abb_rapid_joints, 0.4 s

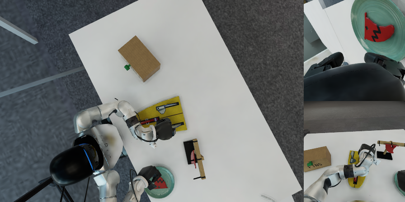R joints -25 -125 68 -55 -73 -4 13, 163 -288 103, 17 -83 -52, 29 55 -78, 36, tips -24 59 122, -24 109 123, -53 48 55. L joints -56 3 -67 5 74 55 -57, 320 -51 103, 6 4 -100, 83 -56 3, 20, tips 24 67 120, 27 104 117, 58 47 55. Camera 298 64 1049, 2 4 -100, 92 -40 0
T_ROB_R: MoveAbsJ [-25.1,-124.8,68.0,-54.7,-73.1,-4.4,13.5], vmax, fine, tool0;
T_ROB_R: g_MoveTo 36.3;
T_ROB_R: Set_thumb [-24.2,59.2,122.3];
T_ROB_R: Set_index [-24.4,109.4,123.0];
T_ROB_R: Set_middle [-53.4,47.6,54.9];
T_ROB_L: MoveAbsJ [-56.2,3.0,-67.5,4.8,74.4,55.0,-56.6], vmax, fine, tool0;
T_ROB_L: g_MoveTo 20.5;
T_ROB_L: Set_thumb [23.6,66.9,120.4];
T_ROB_L: Set_index [27.5,103.7,117.4];
T_ROB_L: Set_middle [58.0,47.0,55.4];

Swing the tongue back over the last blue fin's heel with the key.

T_ROB_R: g_MoveTo 40.5;
T_ROB_R: Set_thumb [-24.0,60.1,122.2];
T_ROB_R: Set_index [-24.4,109.2,123.0];
T_ROB_R: Set_middle [-53.4,47.6,54.8];
T_ROB_L: MoveAbsJ [-54.2,11.1,-62.9,-1.5,61.3,37.2,-44.7], vmax, fine, tool0;
T_ROB_L: g_MoveTo 0.0;
T_ROB_L: Set_thumb [23.6,66.8,120.4];
T_ROB_L: Set_index [27.7,104.3,117.5];
